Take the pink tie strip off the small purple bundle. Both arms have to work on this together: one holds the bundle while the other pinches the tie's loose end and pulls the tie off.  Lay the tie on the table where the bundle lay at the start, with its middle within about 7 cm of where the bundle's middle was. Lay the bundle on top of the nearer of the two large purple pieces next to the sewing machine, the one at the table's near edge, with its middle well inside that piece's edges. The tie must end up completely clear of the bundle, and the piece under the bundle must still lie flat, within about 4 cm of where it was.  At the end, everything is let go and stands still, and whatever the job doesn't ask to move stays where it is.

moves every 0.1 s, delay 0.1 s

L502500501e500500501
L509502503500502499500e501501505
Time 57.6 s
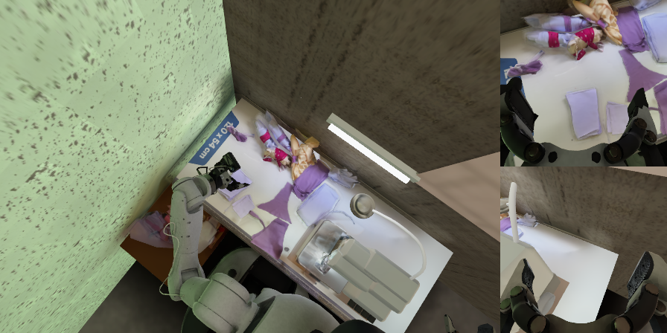C580 R677747174519525595598498481121e599772098 L495780297569558544555498417121e448765194

L519503506500504498500e503501511
L529505509500505498500e504501517
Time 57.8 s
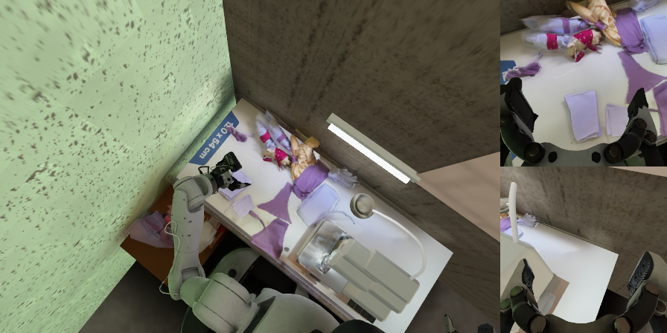C580 R677747174519525595598498481121e599772098 L499780298571557542553497415121e449765196

L538506511500507498500e505501522
L545508512500508498500e507500527
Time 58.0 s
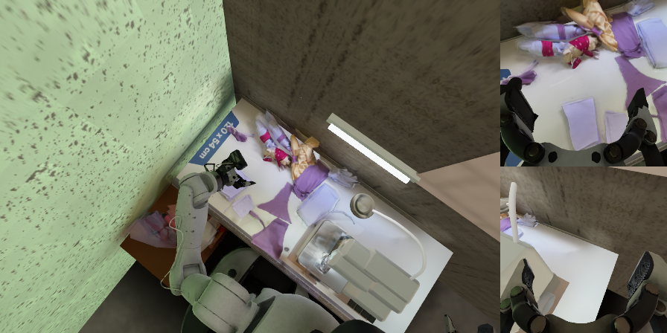C580 R677747174519525595598498481121e599772098 L506781300574555539549496413121e450765200

L549509512500509499500e508499531
L553511510500511500500e509497534
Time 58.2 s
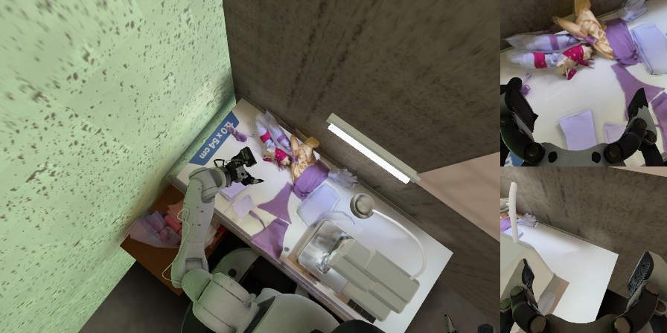C580 R677747174519525595598498481121e599772098 L516783302576555534543496410121e451765206

L554512510501511502500e509495536
L553515509502511504500e510492537
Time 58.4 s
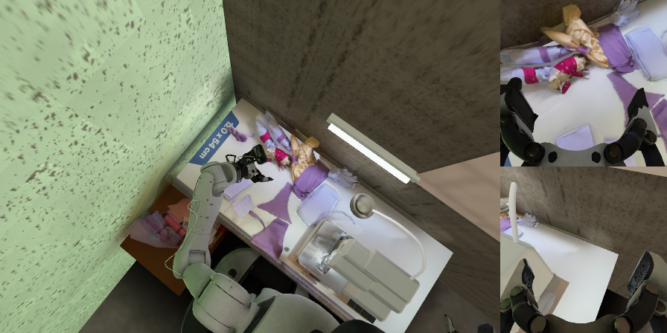C580 R677747174519525595598498481121e599772098 L527786305578555529536497407121e453764213

L549518508503512506500e510489538
L543521508503512508500e510486539
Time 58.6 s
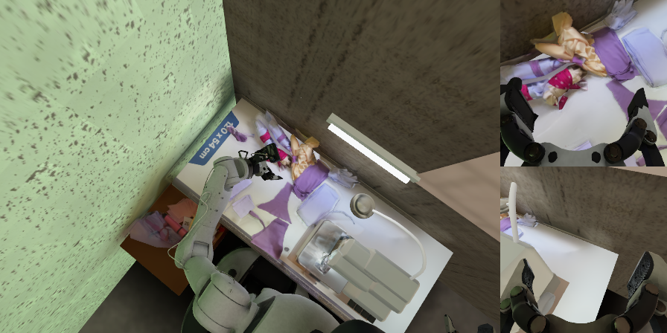C580 R677747174519525595598498481121e599772098 L538790306579557523528500404121e455762221

L535523510504511510500e509483538
L525525512506509511500e508480536
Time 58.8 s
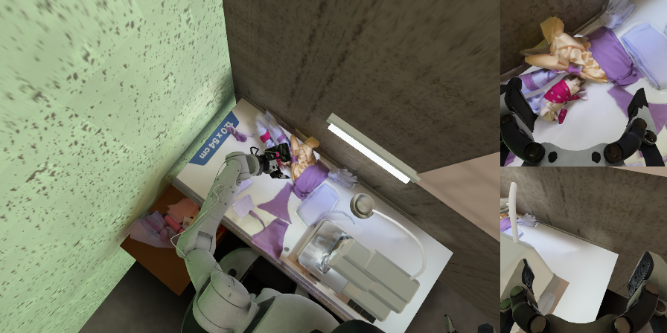C580 R677747174519525595598498481121e599772098 L545794308576562519520504402121e457759229

L513527516507508513500e506478534
L500528520507508515500e506476532
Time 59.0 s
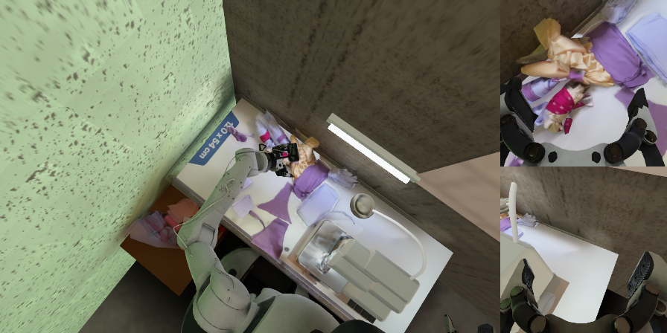C580 R677747174519525595598498481121e599772098 L549800311572567517514510402121e458754236

L489526525508506516500e505474530
L478524530509505517500e503474527
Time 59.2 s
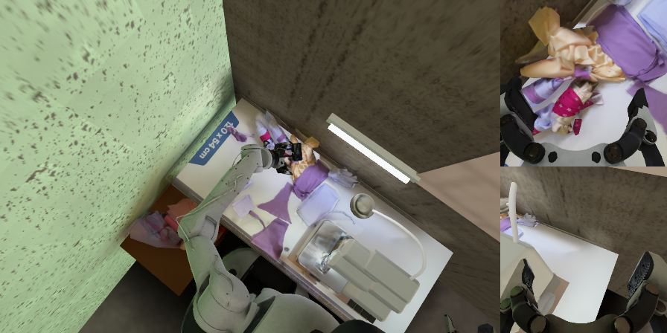C580 R677747174519525595598498481121e599772098 L547806315565574518508517402121e459749242

L468521533509504517500e502473523
L459516536509503516500e500474520
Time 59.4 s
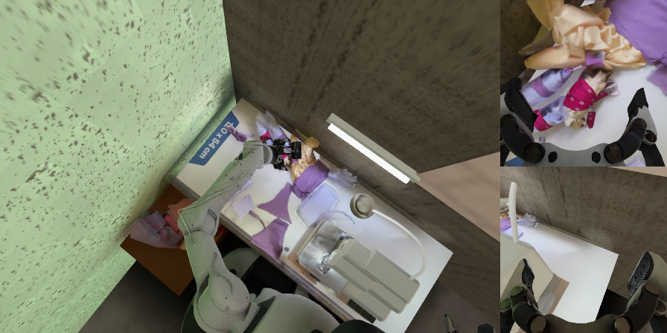C580 R677747174519525595598498481121e599772098 L541810322556580521502524403121e460744246

L453511538509502516500e499475517
L449507537508500515500e498476514
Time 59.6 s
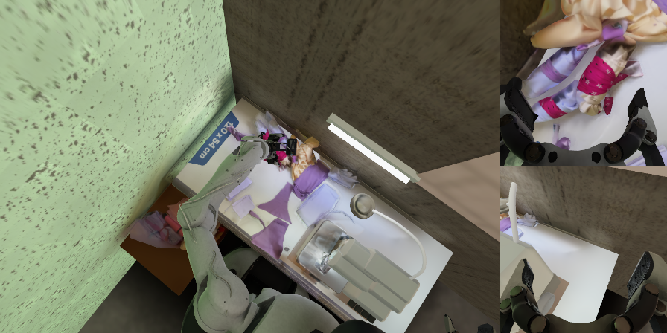C580 R677747174519525595598498481121e599772098 L532813329548584525497530405121e460739250

L449502535508500513500e497478511
L450499531507500513500e496481509
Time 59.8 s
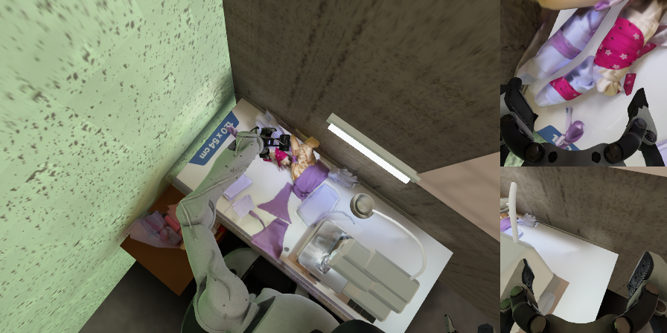C580 R677747174519525595598498481121e599772098 L522814336540587530494535407121e459735252

L455496527506499511500e497484507
L463495522505499508500e497487505
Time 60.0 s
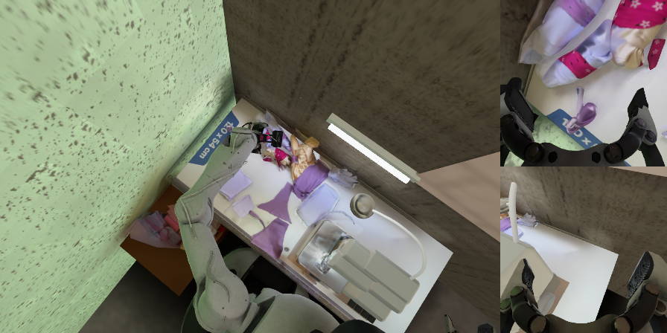C580 R677747174519525595598498481121e599772098 L513813341533588534491538408121e458731254

L471496516503499506500e498490504
L482497509502499504500e499494502
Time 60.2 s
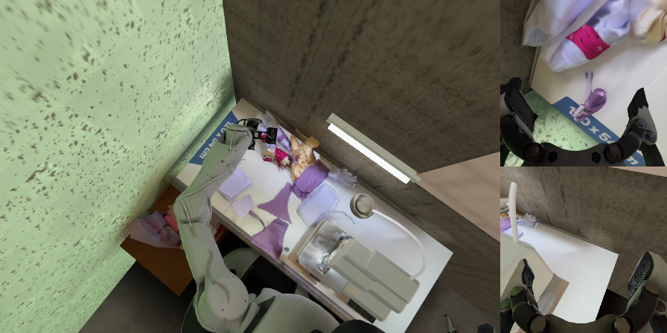C580 R677747174519525595598498481121e599772098 L507813344529589536490540409121e458729255

L493498504e499497501
L498499502
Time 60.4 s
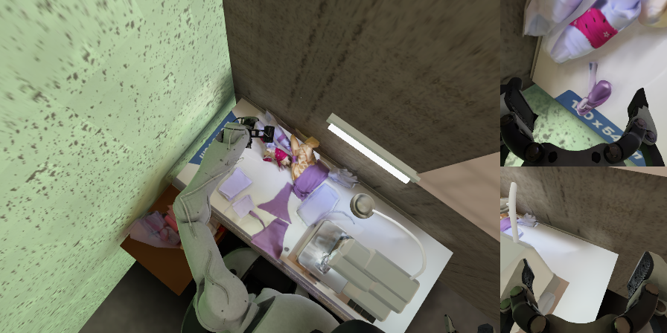C580 R677747174519525595598498481121e599772098 L505813345527589537490541409121e458729255

hold
hold
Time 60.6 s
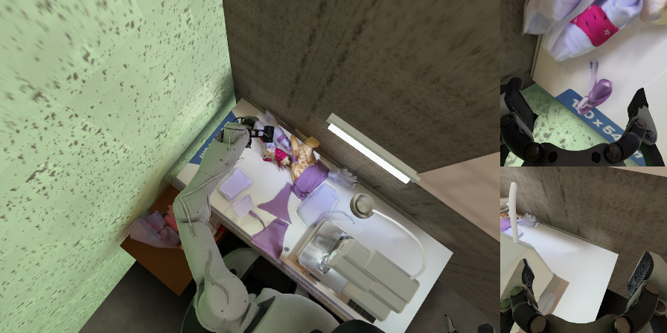C580 R677747174519525595598498481121e599772098 L505812346527589537490541409121e458729255

hold
hold
L500505501500500500460
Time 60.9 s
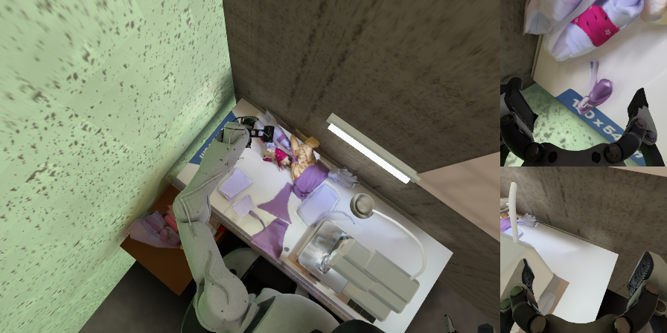C580 R677747174519525595598498481121e599772098 L505812346527589537490541409121e458729255

L501511501500501500460
L501517502500501500460
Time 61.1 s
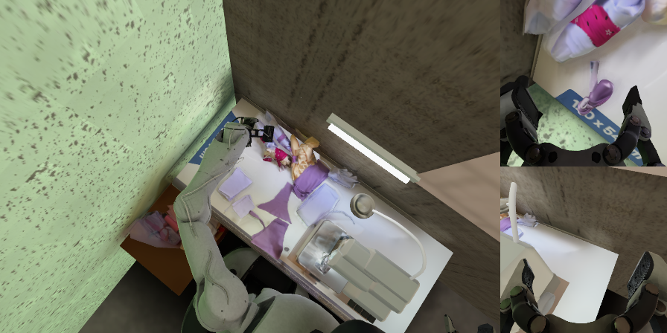C580 R677747174519525595598498481121e599772098 L505814346527589537489541409090e459729255

L501520503500500500460
L501523502500500500460
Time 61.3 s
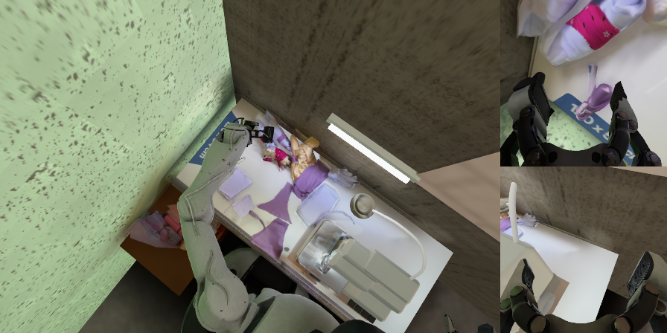C580 R677747174519525595598498481121e599772098 L506818346528589537489541409063e462731256

L501525501500500500467
L500522501499500501483
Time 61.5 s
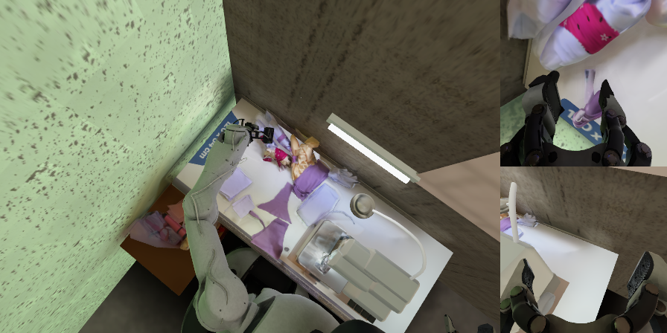C580 R677747174519525595598498481121e599772098 L506823347528589537489541409037e466733256

L500519501499500501494
L500512501
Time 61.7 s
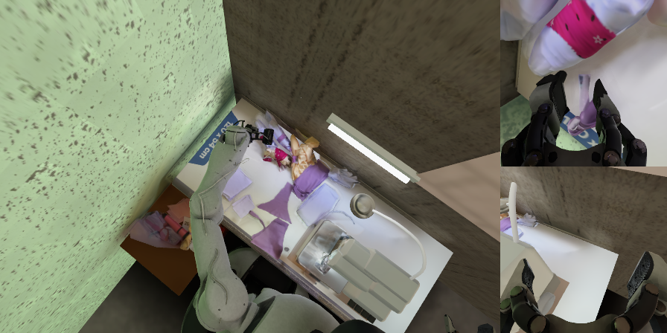C580 R677747174519525595598498481121e599772098 L506827347528589536489540409031e470734256

L499509500
L499505500
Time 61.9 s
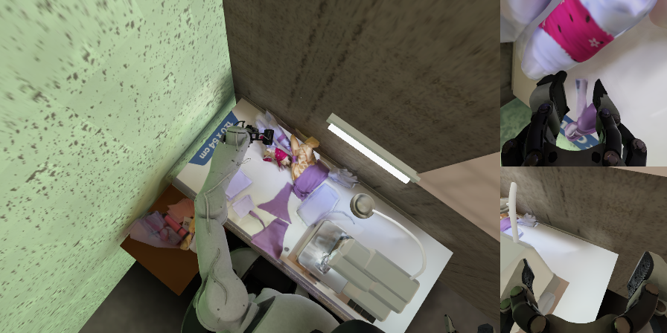C580 R677747174519525595598498481121e599772098 L506828347528589536489541409031e473735256

L499504498
L499504497
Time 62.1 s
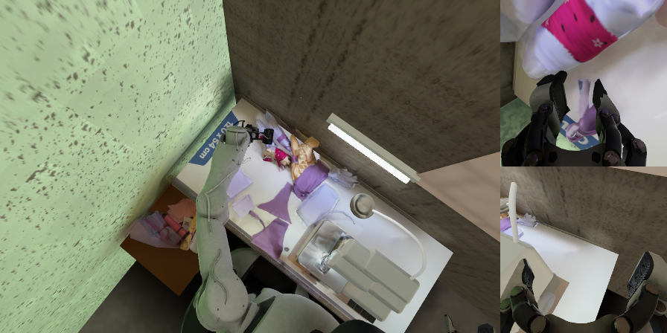C580 R677747174519525595598498481121e599772098 L506828348528589537490541409031e473735256

L499504497
L499504497
L499504497
L499504497
L499504497
L499504497500501501469
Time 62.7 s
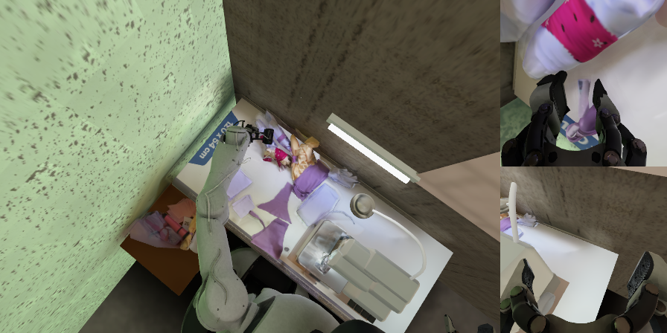C580 R677747174519525595598498481121e599772098 L506828348528589537490541409031e473735256

L499504497500501501469
L500502498500500500482
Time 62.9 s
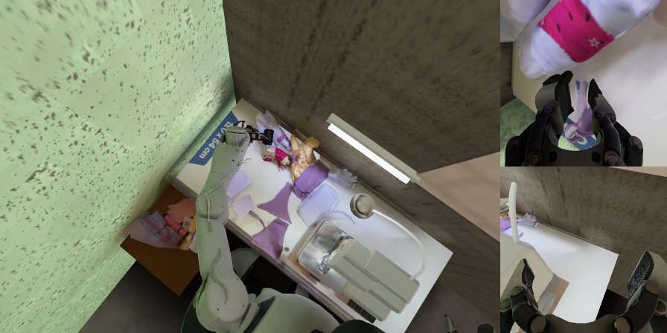C580 R677747174519525595598498481121e599772098 L506829347528589536489541409015e473735256

L499501500500500500486
L499501500500500500486
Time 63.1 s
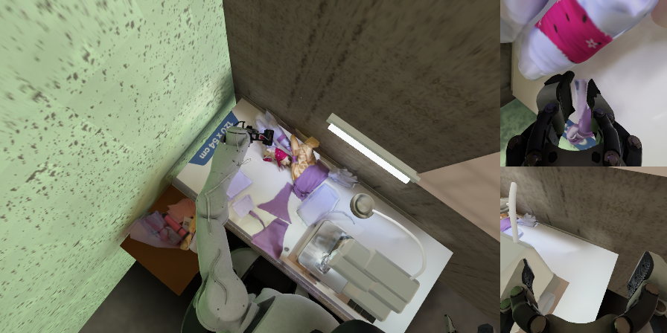C580 R677747174519525595598498481121e599772098 L506829347528589536489541409015e473736256

L499501500500500500486
hold
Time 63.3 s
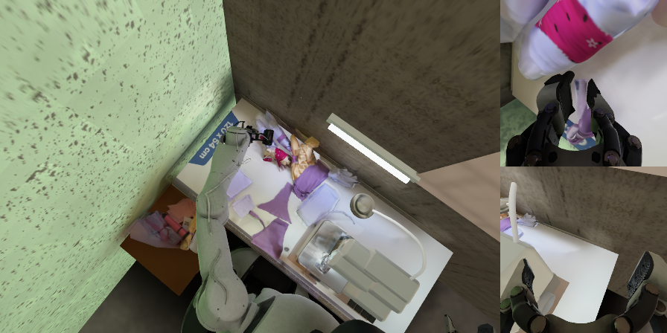C580 R677747174519525595598498481121e599772098 L506829347528589536489541409015e473736256

hold
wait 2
R489498507498497502460 L499490500
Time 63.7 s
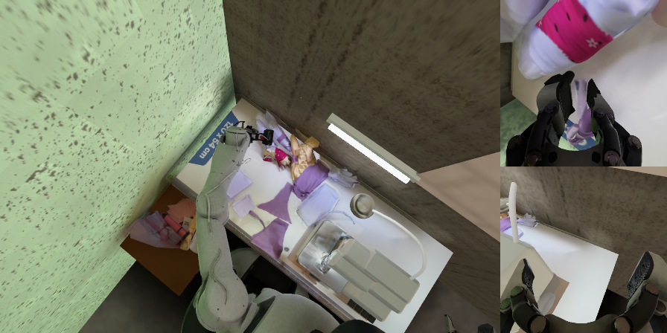C580 R677747174519525595598498481121e599772097 L506829347528589536489541409015e473735256

R478497515496495503460 L499480499
R462494525493490505460e510483470 L504464497498496498490
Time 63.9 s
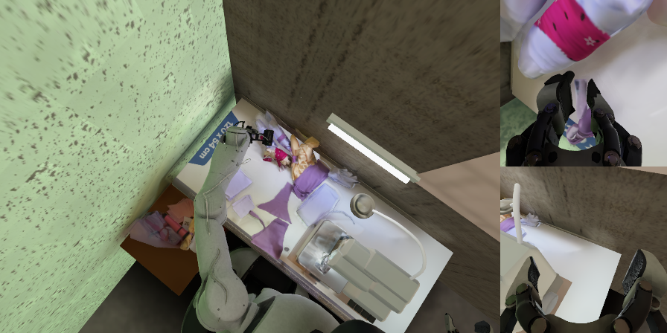C580 R673746177516527595599500484090e600770095 L506826347527589536489540409015e469734256

R451493532491488507462e519475464 L507455493496493496490
R444495536488486506474 L513466489495488493490
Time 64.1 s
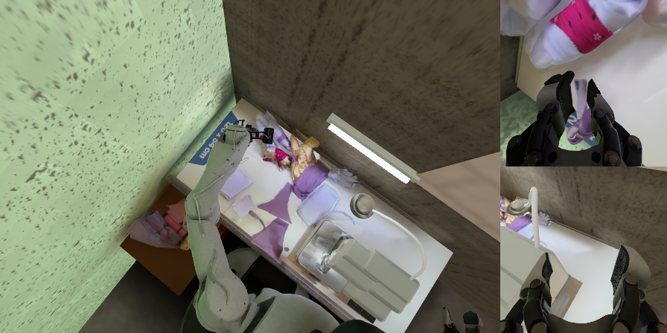C580 R664744183507533594599506491065e603767090 L507818345527590534495537407015e463732255

R441494539489486507488 L514484484492483492490
R441495540490488506500e538474488 L517495478490482492490
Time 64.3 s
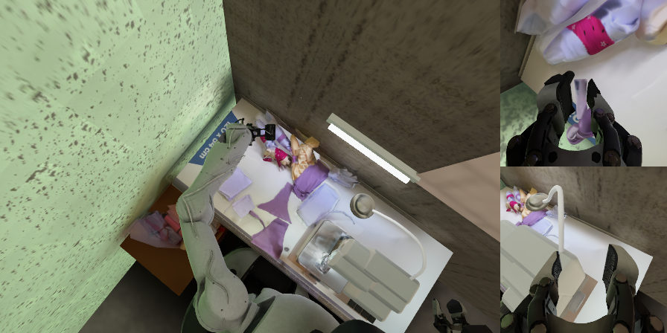C580 R652743191496540591599512499053e609762086 L509815341527591532509531405015e459731254

R441496540490490505500e543470492 L516495480490481492490
R440502539489492504500 L515495480490481492490
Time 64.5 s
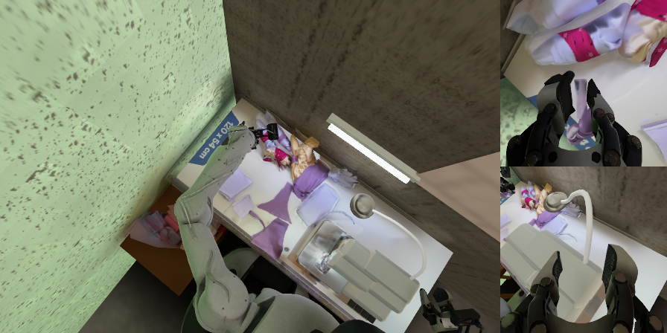C580 R640743199488546588598518504053e617757086 L512814337528592529524523406015e458733253

R440502541491494503500 L515495480491481492490
R441504541492496502500 L515495480491482492490
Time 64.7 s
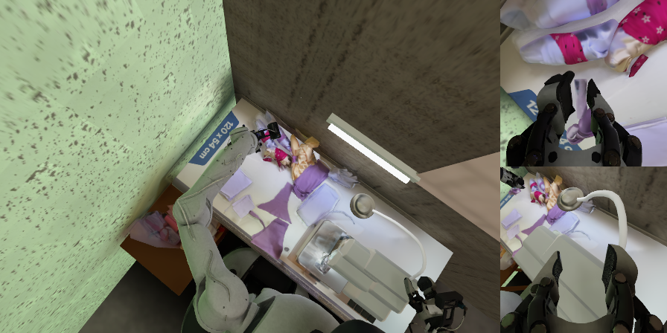C580 R629743208484551584597522505053e627751088 L515813333529592527539515409015e457734252

R442506540491498501500 L514496479490482492490e493499497
R443508540491499501500 L514495480490482493490e494499497
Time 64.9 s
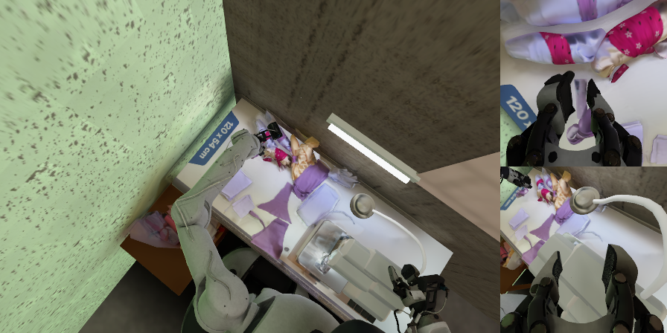C580 R617745216482556581597525504053e636746095 L519812328531592524552505415015e455734251

R443508542492500501500 L513496479490482494490
R438511543493500502500e509516588 L515496479490482492490
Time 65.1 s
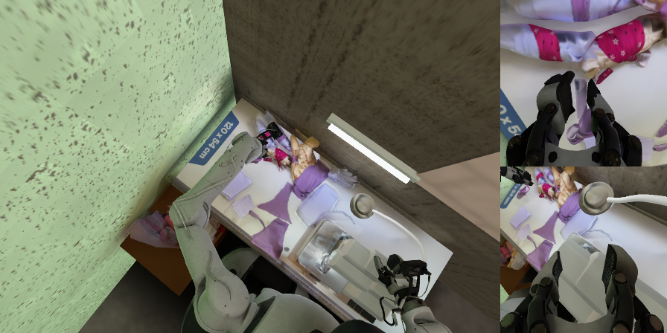C580 R608749223484562577597526499053e642746110 L521812324531592522564496423015e454734250

R435513542495498502500 L515496479490482492490
R438522537494498503500 L514495480490481492490
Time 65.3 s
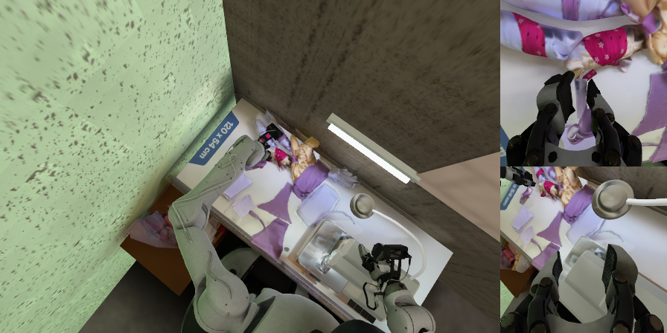C580 R596752232484565574596527497053e642749126 L524811320534592519573487433015e453735249

R441529534494499503500 L515495480490482492490
R444536531494500503500 L514495480490482493490
